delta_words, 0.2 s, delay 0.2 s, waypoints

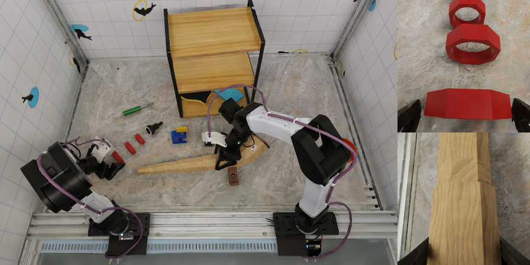R 31 878 379, -50 81 -32, -6 33 94, 53. L -347 923 417, 51 68 53, 72 -1 -69, 83. Camera 951, -3 87 49, 100 4 0

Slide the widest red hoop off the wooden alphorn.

R left 26 down 17 near 24 tipnear 20 cw 8 tipleft 1 close 12 L left 2 up 52 near 1 cw 1 tipleft 1 open 1
